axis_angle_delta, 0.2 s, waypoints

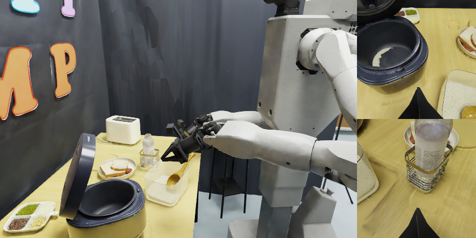R 538 -200 137, 81 29 -51, 34 -94 0, 0. L 604 220 281, 83 -14 -54, -17 -98 0, 0. Base. Head 0 56. Camera 600 1004 725, -6 -94 -34, -100 6 0

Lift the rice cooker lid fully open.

done
